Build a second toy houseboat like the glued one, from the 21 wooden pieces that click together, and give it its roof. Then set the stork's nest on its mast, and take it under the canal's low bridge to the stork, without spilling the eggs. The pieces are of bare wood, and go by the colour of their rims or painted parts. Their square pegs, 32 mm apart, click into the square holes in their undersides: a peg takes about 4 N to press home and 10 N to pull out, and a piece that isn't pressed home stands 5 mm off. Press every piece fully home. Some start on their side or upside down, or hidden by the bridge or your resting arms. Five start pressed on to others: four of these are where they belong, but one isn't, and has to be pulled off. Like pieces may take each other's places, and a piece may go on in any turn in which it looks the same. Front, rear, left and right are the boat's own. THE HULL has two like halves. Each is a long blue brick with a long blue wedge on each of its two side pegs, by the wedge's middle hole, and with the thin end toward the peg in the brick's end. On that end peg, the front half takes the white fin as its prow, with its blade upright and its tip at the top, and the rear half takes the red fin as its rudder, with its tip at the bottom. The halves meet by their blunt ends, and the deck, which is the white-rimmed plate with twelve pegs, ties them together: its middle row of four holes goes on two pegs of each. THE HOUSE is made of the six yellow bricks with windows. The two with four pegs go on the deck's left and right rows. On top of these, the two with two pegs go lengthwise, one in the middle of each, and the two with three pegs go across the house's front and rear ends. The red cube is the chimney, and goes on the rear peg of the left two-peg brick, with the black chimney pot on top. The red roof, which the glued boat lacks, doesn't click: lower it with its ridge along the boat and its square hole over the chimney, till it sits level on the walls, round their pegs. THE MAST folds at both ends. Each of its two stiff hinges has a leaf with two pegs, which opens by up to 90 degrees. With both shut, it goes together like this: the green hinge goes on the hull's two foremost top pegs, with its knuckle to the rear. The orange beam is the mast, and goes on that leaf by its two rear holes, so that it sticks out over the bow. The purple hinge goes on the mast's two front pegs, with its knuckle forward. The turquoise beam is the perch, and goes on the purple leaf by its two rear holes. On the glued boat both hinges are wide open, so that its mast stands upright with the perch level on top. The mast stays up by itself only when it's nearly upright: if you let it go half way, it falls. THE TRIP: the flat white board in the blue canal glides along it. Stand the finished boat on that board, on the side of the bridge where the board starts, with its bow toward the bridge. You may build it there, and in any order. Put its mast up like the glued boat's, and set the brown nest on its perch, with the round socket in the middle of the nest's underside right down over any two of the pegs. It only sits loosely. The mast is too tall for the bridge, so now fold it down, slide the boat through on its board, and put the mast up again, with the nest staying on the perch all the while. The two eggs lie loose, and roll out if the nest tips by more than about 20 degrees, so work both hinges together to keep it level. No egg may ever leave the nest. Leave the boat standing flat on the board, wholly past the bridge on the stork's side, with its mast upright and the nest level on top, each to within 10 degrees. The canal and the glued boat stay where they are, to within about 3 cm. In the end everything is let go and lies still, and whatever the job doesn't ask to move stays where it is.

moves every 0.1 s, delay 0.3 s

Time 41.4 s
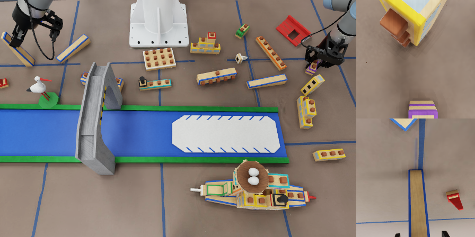C564 R359666402431572494507499400057 L656696407500600500410500543032

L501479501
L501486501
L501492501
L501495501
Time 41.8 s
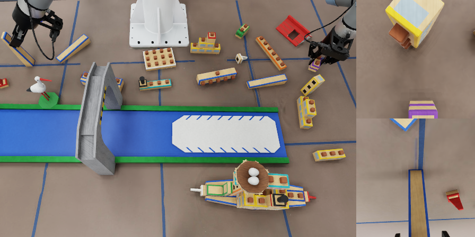C564 R359666402431572494507499400057 L656689407500600500410500543032

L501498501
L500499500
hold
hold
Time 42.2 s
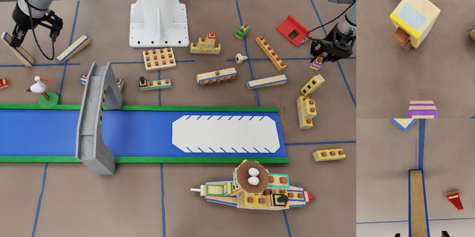C564 R359666402431572494507499400057 L656687407500600500410500543032

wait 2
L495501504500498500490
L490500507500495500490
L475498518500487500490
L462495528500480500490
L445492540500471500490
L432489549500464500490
